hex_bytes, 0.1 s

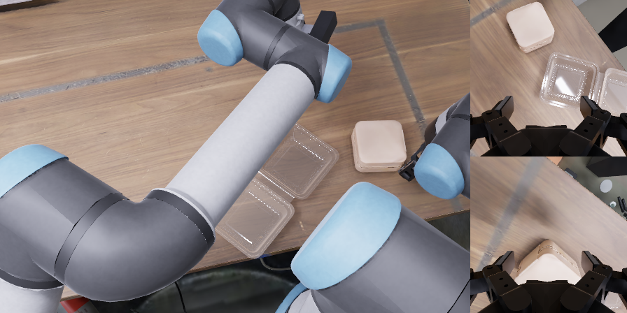R 355 1049 478, -13 98 12, -69 0 -73, 85. L 121 958 579, 27 94 -21, -41 -9 -91, 85. Camera 1138, 0 91 42, 100 0 0

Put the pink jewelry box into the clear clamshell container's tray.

8008008008008008000038787509257E98338C8002
